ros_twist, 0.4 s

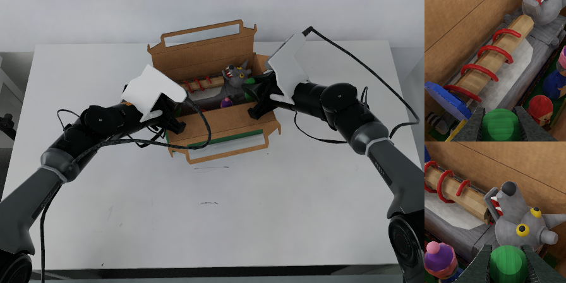R 445 -74 172, 55 64 -54, 75 -66 -1, 22. L 407 86 172, 61 -50 -62, -63 -77 0, 22. Camera 4 -3 850, 42 1 -91, 0 -100 -1

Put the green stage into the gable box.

right_twist: {linear: {x: 0.000, y: 0.003, z: 0.007}, angular: {x: 0.02, y: -0.01, z: 0.00}}
right_gripper: {position: 0.032}
left_twist: {linear: {x: 0.000, y: 0.001, z: -0.001}, angular: {x: 0.00, y: -0.01, z: 0.00}}
left_gripper: {position: 0.032}
